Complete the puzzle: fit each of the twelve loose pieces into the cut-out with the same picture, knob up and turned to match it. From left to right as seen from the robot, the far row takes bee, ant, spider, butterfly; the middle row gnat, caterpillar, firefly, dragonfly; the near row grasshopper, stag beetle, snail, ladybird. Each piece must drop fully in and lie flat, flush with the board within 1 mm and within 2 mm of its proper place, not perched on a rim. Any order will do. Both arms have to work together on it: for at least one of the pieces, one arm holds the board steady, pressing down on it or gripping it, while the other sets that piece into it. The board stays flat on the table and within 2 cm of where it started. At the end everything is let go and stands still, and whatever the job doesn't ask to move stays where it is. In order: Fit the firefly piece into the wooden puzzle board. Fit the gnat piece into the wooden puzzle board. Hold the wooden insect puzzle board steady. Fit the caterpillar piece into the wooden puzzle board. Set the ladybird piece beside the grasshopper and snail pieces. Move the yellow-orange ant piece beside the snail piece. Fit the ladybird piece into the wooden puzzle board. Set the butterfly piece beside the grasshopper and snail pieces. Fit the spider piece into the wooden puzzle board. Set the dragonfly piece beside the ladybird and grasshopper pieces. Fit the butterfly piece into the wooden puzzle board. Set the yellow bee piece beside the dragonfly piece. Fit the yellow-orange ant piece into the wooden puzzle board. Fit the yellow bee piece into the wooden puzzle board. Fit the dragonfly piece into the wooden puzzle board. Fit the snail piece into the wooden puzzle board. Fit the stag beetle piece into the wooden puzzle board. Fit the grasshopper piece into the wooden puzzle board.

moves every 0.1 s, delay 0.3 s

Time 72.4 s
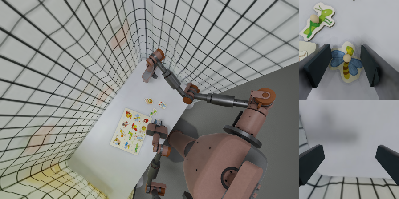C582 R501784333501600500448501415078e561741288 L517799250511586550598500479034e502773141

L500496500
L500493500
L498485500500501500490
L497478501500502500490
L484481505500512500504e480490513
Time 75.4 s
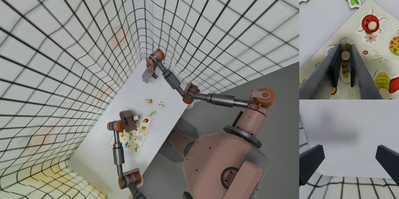C582 R501784333501600500448501415078e561741288 L480798257547586518535501406010e465737165

L500500500500500500490
L501499500
L502497500500501500504
L501498500
L500500500500500500490
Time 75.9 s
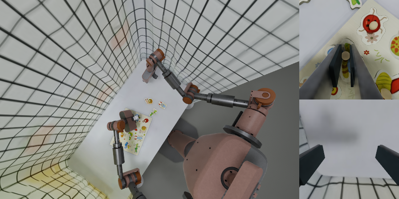C582 R501784333501600500448501415078e561741288 L480798258547586519535501406010e465737165

L500502500
L501503500500500500504
L501502500
L500500500500500500490e497496500
Le497496500
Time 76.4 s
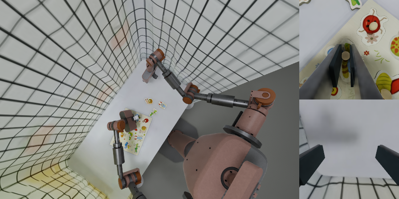C582 R501784333501600500448501415078e561741288 L480798258547586519535501406010e465737165

L500500500500500500504
hold
L500500500500500500490
L500497500500500500540
L500494500500500500540
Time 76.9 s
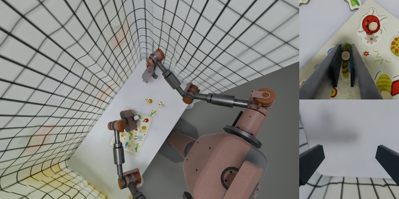C582 R501784333501600500448501415078e561741288 L481798258547586518534501406011e465737165

L501488502500499500540
L503483504500498500529
L510487516500490500517
L517494527500483500500
L526497540501476501500
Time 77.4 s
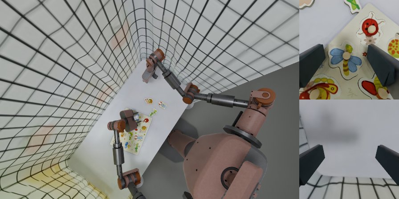C582 R501784333501600500448501415078e561741288 L481794259547586519537500407073e465737165

L533500548501470500500
L535500549501471500500
L534500547501472500500
L526501536501480501500
L520503524501488501500
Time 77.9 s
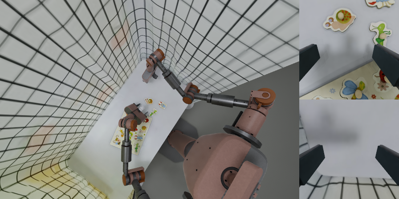C582 R501784333501600500448501415078e561741288 L491792277535586536573499432077e471740169

L512507512500493500500
L505510504
L501508501
L501505500
L501502500
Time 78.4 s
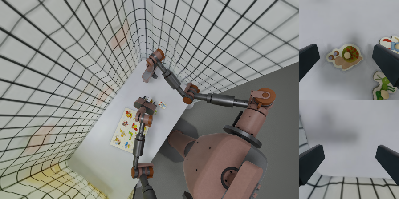C582 R501784333501600500448501415078e561741288 L501793291523586546589500455077e482743176

hold
hold
hold
L502508501500500500460
L503515501500500500460
L502512500500500500460
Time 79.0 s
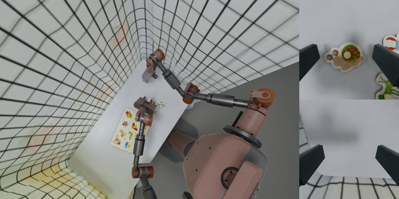C582 R501784333501600500448501415078e561741288 L501795291523586545589500455077e483744176

L501506500500500500464
L500502500500500500480
hold
L500496500
L500493500
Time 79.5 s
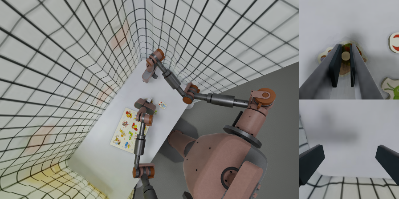C582 R501784333501600500448501415078e561741288 L502800291523586546589500455011e484745175

L500484499
L499476497500498500490
L495481485500490500490
L493488473501483500504
L488495454501474501500
L484502439500467501490
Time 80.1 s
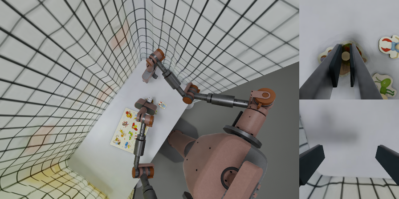C582 R501784333501600500448501415078e561741288 L502793290521586546591499459010e484746174

L483501434500464501490e531546451
L484500432500463500504e542543456
L486503434500463500500
L487500438500466500490
L491504453500475500490
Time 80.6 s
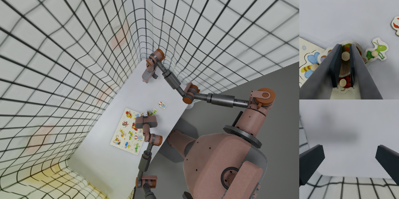C582 R501784333501600500448501415078e561741288 L493791259489586549597499523010e490764152

L495504469500483500504e528513485
L498507484500492500500e522509491
L500511495500498500490
L500509499
L500505499500499500504
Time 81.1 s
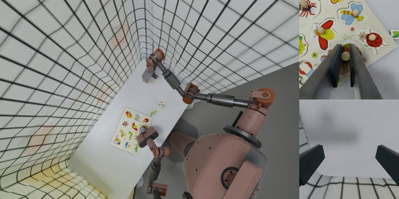C582 R501784333501600500448501415078e561741288 L488793238470586541580500560010e504774140

L500502500e507502500
L500501500500500500490e506501501
hold
L500500500500500500504
hold
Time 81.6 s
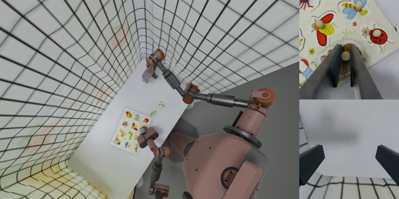C582 R501784333501600500448501415078e561741288 L488796237469586541579500561010e508776138

L500503499500500500490
L501506498
L501508499500500500504
L500508499
L500504499499500500490e507502499
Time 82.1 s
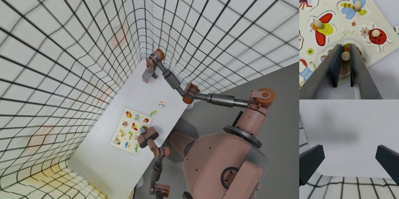C582 R501784333501600500448501415078e561741288 L488796238470586541579499561010e508776138

Le507501501
L500500501500500499504
hold
L500500500500500500490
hold
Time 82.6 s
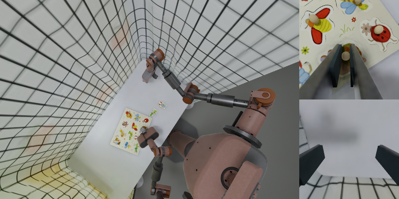C582 R501784333501600500448501415078e561741288 L488798237470586541579500561010e510777137

L500500500500500500504
L500499500
L501498500500500500490
hold
L500500500500499500504
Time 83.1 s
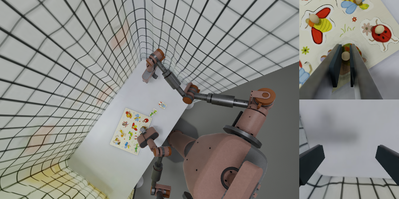C582 R501784333501600500448501415078e561741288 L488798237470586541580499561010e510777137

L500502500
L500502500500500500490
hold
L500501500500500500504e506501500
Le506501500
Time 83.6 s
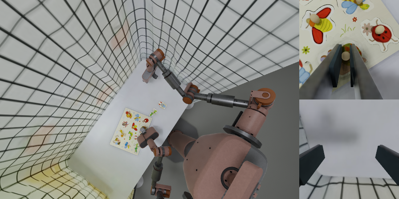C582 R501784333501600500448501415078e561741288 L488798237469586540579500561010e511777137

L501500500500500500490
hold
L500500500500500500504
L500497500500500500540
L500494500500500500540
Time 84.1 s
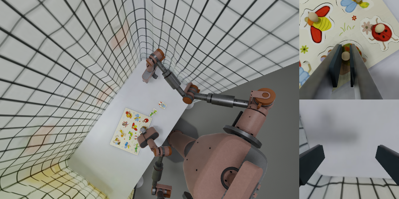C582 R501784333501600500448501415078e561741288 L488799237470586540579500561010e512777137

L501487502500501500540
L503481503500503500528
L511486513502513501513
L518493523503522501500
L526497533504531501500
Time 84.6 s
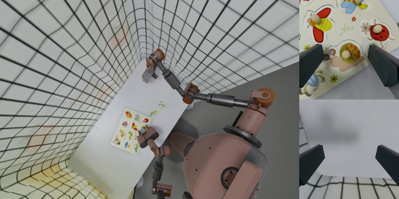C582 R501784333501600500448501415078e561741288 L489796237470587540580500560069e511776139

L533498540504539502500
L535499542505542501500
L536499543505542499500e474484520
L536499543505542498500e477480530
L535500543504541498500
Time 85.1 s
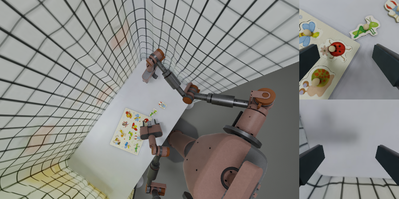C582 R501784333501600500448501415078e561741288 L503792253495583556600500509077e500772143

L533499541503539497500
L532498539503537496500
L522501530502527497500
L514503521500517498500
L508505512500509499500
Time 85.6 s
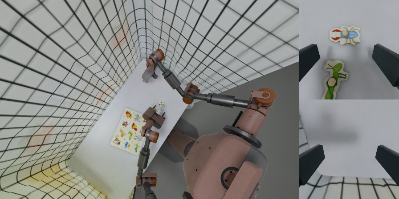C582 R501784333501600500448501415078e561741288 L523793276544578545571501429077e487759160

L505509504
L501508501
L500505500
L500502500
hold
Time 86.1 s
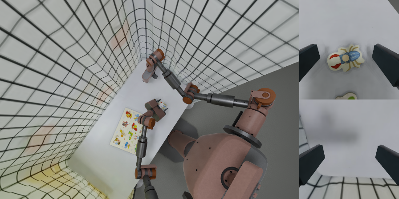C582 R501784333501600500448501415078e561741288 L527795282552576538559501419077e487750172

hold
hold
L501507501500500500460
L501515502500500500460
L501512501500500500460
L501505500500500500465
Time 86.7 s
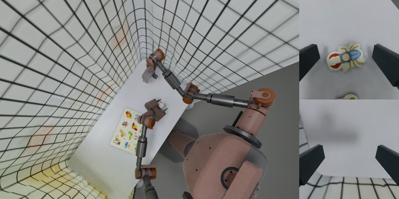C582 R501784333501600500448501415078e561741288 L527796282552576538559501419067e487750172

L500502500500500500480
L500501500500500500495
L500497500
L500493500
L499484499
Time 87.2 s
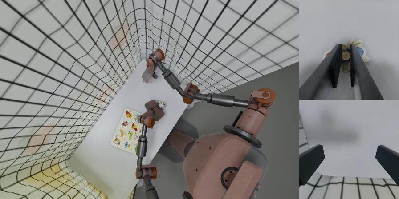C582 R501784333501600500448501415078e561741288 L527800283552576539559501419011e488751172

L498477497
L488482485500496500490
L479489474500493500490
L468495458501490501490
L458501445500487501490
